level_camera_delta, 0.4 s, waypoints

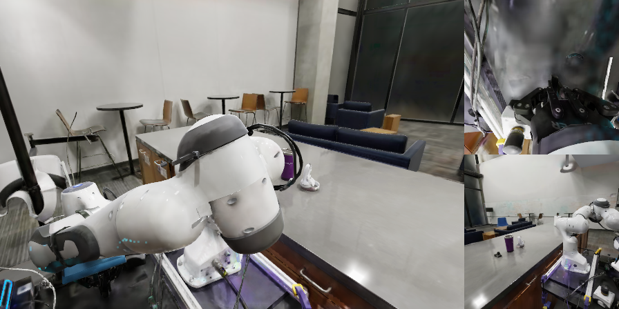R -396 603 505, 0 100 0, -89 0 -46, 18. Camera 618, -1 34 94, 100 2 0

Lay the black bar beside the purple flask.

R528481446500500500482
